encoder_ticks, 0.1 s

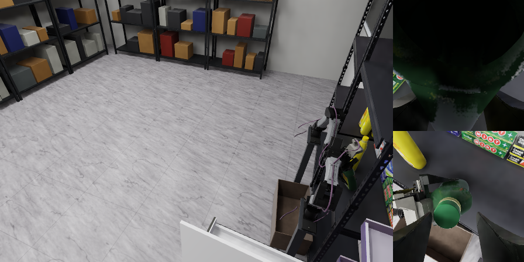R joints 86 51 54 -39 46 32, 126 -164 249, 75 52 -40, 53 -84 -9, 56. L joints -80 123 60 57 -33 24, 201 -102 84, 69 -72 -9, -67 -58 -46, 56. Camera -277 -1420 1267, -31 73 -61, 92 39 0
3023,2624,2664,1607,2566,2413,56,1143,3453,2726,2702,1669,2323,56

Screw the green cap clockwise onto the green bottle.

3025,2628,2665,1608,2564,2412,56,1146,3446,2727,2699,1663,2326,16
